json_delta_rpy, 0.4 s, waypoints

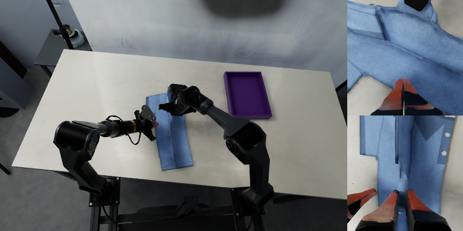R 345 34 103, 16 26 -95, 11 -96 -24, 11. L 309 117 42, 42 -58 -70, -81 -58 -1, 0. Camera -104 21 952, 46 1 -89, 7 -100 2

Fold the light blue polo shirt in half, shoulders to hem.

{"right": {"position": {"x": 0.1, "y": 0.0, "z": 0.2}, "rotation": {"roll": -0.1, "pitch": 0.0, "yaw": 0.1}, "grip": 0.00}, "left": {"position": {"x": -1.5, "y": 0.2, "z": -4.4}, "rotation": {"roll": 0.2, "pitch": 1.1, "yaw": 0.8}}}
